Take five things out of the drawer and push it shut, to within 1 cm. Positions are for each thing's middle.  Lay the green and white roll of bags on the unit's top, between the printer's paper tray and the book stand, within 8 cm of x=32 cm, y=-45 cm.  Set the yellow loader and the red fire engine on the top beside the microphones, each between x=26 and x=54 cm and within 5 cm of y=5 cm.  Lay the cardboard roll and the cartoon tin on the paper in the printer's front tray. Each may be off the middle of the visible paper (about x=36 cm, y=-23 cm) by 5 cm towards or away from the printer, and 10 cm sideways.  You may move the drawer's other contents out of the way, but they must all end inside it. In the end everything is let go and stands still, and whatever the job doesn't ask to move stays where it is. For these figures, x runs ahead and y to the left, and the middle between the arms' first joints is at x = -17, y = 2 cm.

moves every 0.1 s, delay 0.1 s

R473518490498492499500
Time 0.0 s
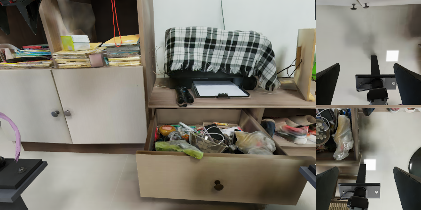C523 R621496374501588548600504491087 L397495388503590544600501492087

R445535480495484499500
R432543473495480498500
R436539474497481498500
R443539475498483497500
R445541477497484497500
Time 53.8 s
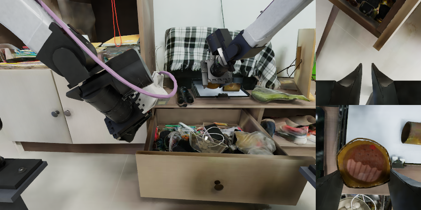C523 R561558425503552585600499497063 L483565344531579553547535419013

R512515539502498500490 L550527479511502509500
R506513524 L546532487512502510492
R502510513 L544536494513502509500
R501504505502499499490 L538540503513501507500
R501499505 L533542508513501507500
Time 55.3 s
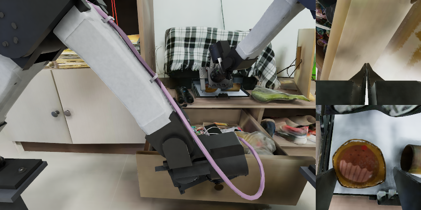C523 R565566437503551586600499498086 L514591337524571566534557426000

L499501503
L500499502
hold
hold
hold
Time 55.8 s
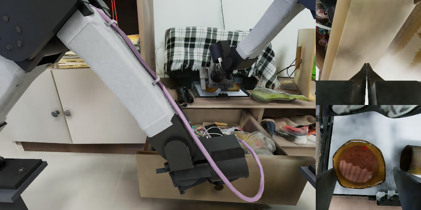C523 R565566437502551586600500497086 L514591338523570567534559427000

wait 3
R495476495503500501500 L498501511499500501500
R491452491507501502500 L497500522499501502500
R493441477507501502500 L497501531
R498439464506501502500 L496503533498502503500
R514459451 L494501545500501504500
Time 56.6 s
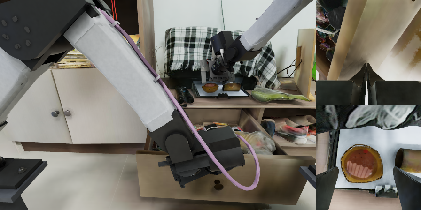C523 R565554434501548588600500498086 L516592342524572565533557425000

R529479446499503501500 L494499559502499504500
R540487443498504501500 L495495575505497502500
R545483443500504502500 L497491586508496501500
R543483447500504502500 L498488592510495500500
R536489450498503501500 L500486593511495500500
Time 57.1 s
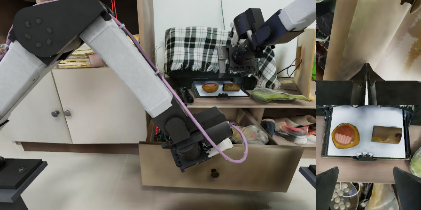C523 R577541413503547588600502495086 L519595355527577558530550419000

R520500467 L499486590510496500500
R508508481 L499487586509497501500
R502512490 L499487581508498501500
R501513491 L499487578508498501500
R501511492 L499486573508498500500
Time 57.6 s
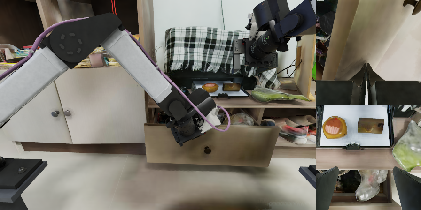C523 R584537405505547588600503493086 L521595383526575561532552421000

R502510492 L499486569507497499500
R501507494 L499486561506497499500
R500502497 L498485555506497499500
L495489541505498501500
L493492529505498502500
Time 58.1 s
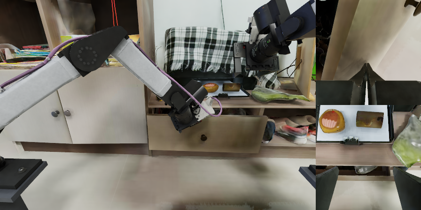C523 R584540403505549587600502493086 L522595402526574562534554423000

L493493521504498502500
L494494516504498502500
L494493515504497501500
L494493515504497500500
L494494515504497500500
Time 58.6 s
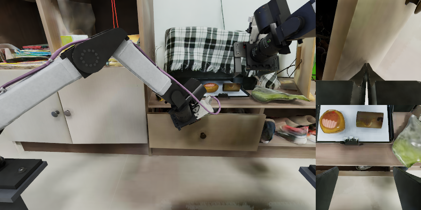C523 R584540403505549587600502493086 L522594405525574563532555423000

L494494514504497500500
L494494514504497500500
L494494513504497500500
L494494513503497500500
L494494511503497500500
L495494510502497500500
L496495507
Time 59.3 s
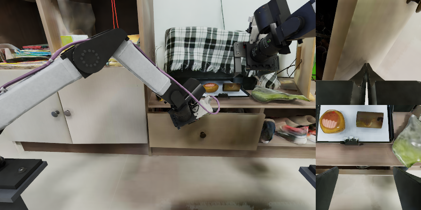C523 R584540403505549587600502493086 L521594406525573564532556424000

L498496504
L500497501
L502498498
L502498498
L502498498
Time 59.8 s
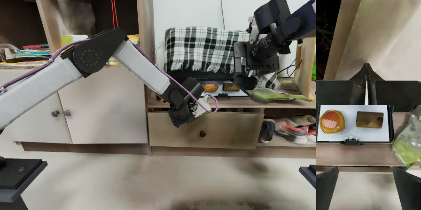C523 R584540403505549587600502493086 L520593408523572565534557425000

L502498499
L502498499
L502498499
L502498499
L502498499
L502498499
L494477483499499496500
L486457467497498492500
L477451455495497491500
L490448444493500486500
L497469438490503488500
L492495434487505493500
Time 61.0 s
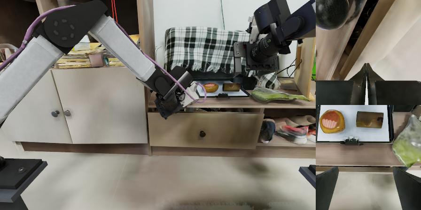C523 R584540403505549587600502493086 L505579406517569571543559432000

L501510440487507496540
L510511449488508496540
L519504458490508494536
L520502460491509494511
L520502460491509495506
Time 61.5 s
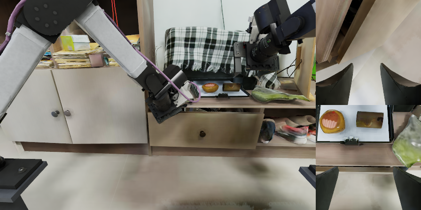C523 R584540403505549587600502493086 L500579400515571569545557432046

L519502460491509495500
L519501466491509495500
L515501476492507495500
L509502487494505497500
L504504492495503499500
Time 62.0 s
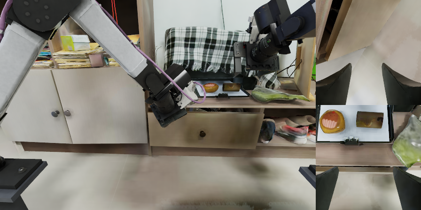C523 R584540403505549587600502493086 L504579392522573565543552426049

L501504495497502500500
L501503498
hold
hold
hold
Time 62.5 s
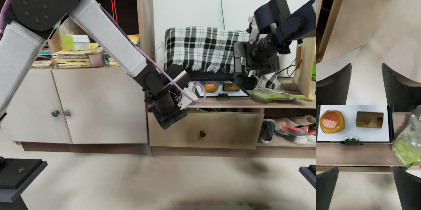C523 R584540403505549587600502493086 L504580390524576561542549424049

hold
hold
hold
hold
hold
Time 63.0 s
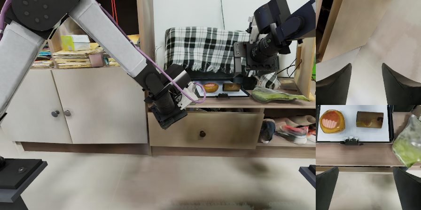C523 R584540403505549587600502493086 L504580390524576561542549424049

hold
hold
hold
hold
hold
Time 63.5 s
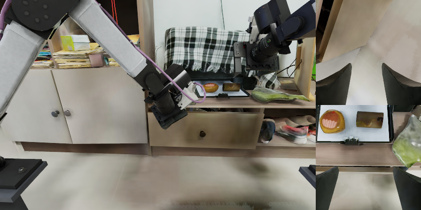C523 R584540403505549587600502493086 L504580390524575561542549424049

hold
hold
hold
hold
hold
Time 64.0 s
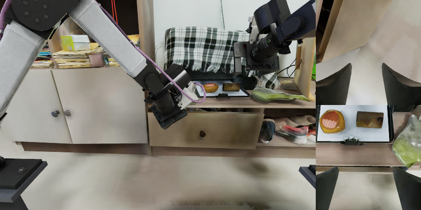C523 R584540403505549587600502493086 L504580390524575561542549424049

done
